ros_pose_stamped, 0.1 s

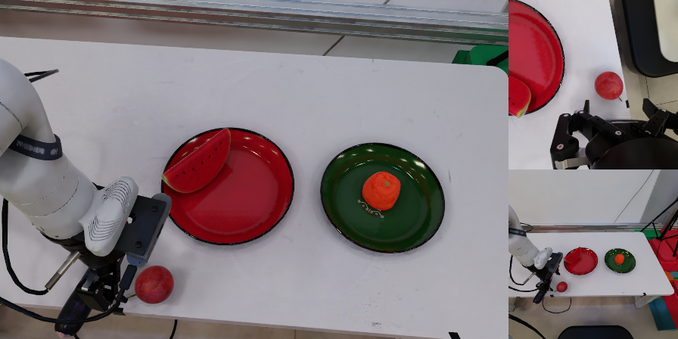R 257 100 99, 4 -13 -99, -95 -33 0, 89. Camera 178 -181 801, 41 29 -87, 58 -82 0
pose: {position: {x: 0.2571, y: 0.0998, z: 0.0986}, orientation: {x: 0.812, y: -0.579, z: 0.057, w: 0.042}}
gripper: {position: 0.0888}

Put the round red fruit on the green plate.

pose: {position: {x: 0.2573, y: 0.0998, z: 0.0982}, orientation: {x: 0.812, y: -0.579, z: 0.057, w: 0.042}}
